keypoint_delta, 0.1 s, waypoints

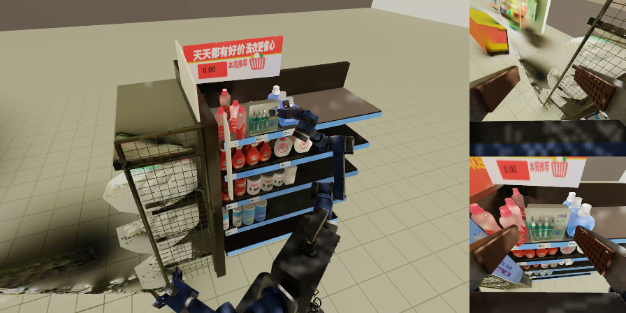R 218 603 1122, -22 39 89, 97 0 24, 75. L -281 935 435, -75 34 57, 49 -30 82, 75. Base. Head 0 2. Camera 847, 0 63 78, 100 0 0

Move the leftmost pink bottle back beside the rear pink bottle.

R500500500501501500501501500 L500500500 B517511508
